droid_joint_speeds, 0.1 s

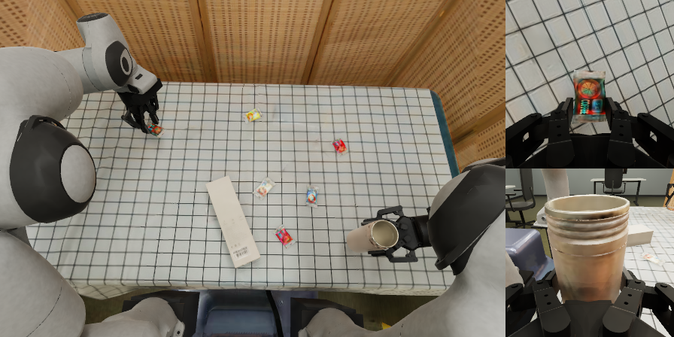R joints 6 22 -52 -141 41 78 138, 251 -316 148, -14 94 -30, 99 15 0, 63. L joints 10 31 0 -102 -5 116 79, 577 329 95, -27 -12 -95, -90 39 21, 37. Camera 149 -17 863, 36 1 -93, 5 -100 1

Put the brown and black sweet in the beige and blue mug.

[0.00, 0.00, 0.00, 0.00, 0.00, 0.00, 0.00, 0.73, -0.21, -0.18, 0.01, -0.16, 0.05, -0.12, -0.57, 1.00]
